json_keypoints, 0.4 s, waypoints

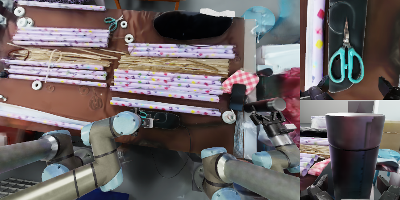R 445 -627 90, 91 19 -37, 21 -98 0, 88. L 289 47 110, 0 1 -100, -100 -4 0, 88. Camera 309 -55 820, 15 7 -99, 11 -99 -5
{"right": {"points": [336.2, -649.7, 134.9, 434.1, -574.0, 90.5, 456.4, -679.3, 90.4]}, "left": {"points": [288.6, 46.5, 230.1, 235.1, 45.3, 110.0, 342.6, 49.6, 110.2]}}

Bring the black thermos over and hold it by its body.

{"right": {"points": [338.2, -649.2, 134.0, 442.0, -601.3, 89.8, 452.5, -650.6, 89.7]}, "left": {"points": [288.4, 47.3, 230.1, 235.1, 45.0, 109.9, 342.6, 49.6, 110.3]}}
